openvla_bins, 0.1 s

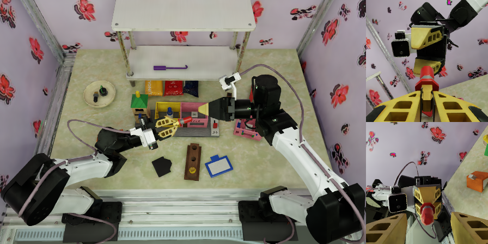R 58 -36 746, -99 0 13, 13 -6 99, 40. L -27 7 759, 94 -32 -13, 33 95 3, 10. Camera 952, 0 -49 -87

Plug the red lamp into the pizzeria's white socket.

128 130 128 128 127 129 109 128 128 128 128 128 128 0
